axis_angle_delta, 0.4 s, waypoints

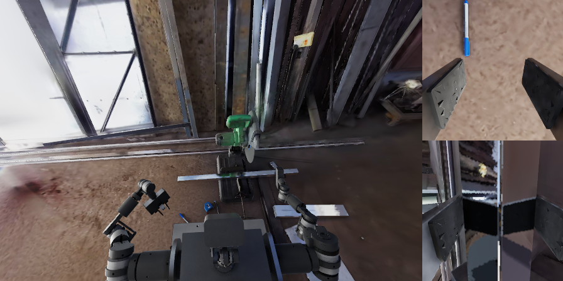R 631 -536 91, 73 -21 -65, -67 -1 -74, 56. L 340 371 175, -26 -25 -93, -71 70 0, 49. Camera -47 22 1396, 64 0 -77, -4 -100 -3

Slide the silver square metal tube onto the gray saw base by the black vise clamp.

right position: 0.0 -0.2 -0.1; rotation: 0.59 -0.16 -0.79 1.2; gripper: 8.0
left position: 0.0 0.0 0.0; gripper: 5.0
